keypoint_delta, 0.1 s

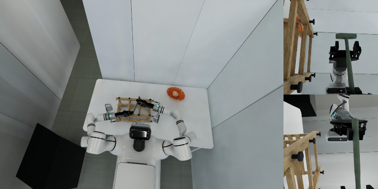R -10 1154 539, -94 6 35, -6 -100 2, 42. L -56 1152 441, 99 -6 14, -6 -100 3, 11. Camera 1412, 1 88 47, 100 -2 0

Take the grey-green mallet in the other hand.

R498499500499502498500492498 L502500500500511499499488500
